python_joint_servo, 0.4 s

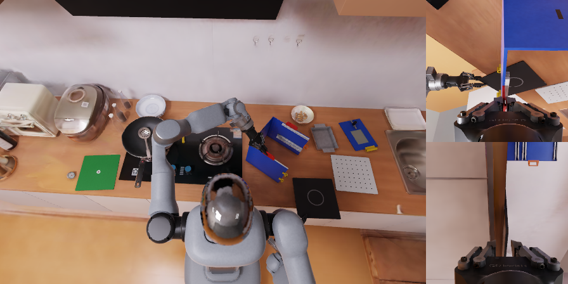R joints 43 -76 -152 107 -42 -27 66, 105 -448 -10, 76 -65 0, 0 0 100, 24. L joints 146 84 -99 -66 108 -1 -68, 378 -239 209, -50 -58 -64, 76 -65 0, 6. Camera -138 24 1257, 49 1 -87, -2 -100 -2
right.servo_j([0.747, -1.323, -2.657, 1.861, -0.733, -0.479, 1.144])
right.gripper.move(0.024)
left.servo_j([2.550, 1.467, -1.720, -1.149, 1.880, -0.024, -1.187])
left.gripper.move(0.006)

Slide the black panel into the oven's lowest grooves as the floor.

right.servo_j([0.756, -1.340, -2.627, 1.868, -0.761, -0.467, 1.104])
right.gripper.move(0.000)
left.gripper.move(0.000)
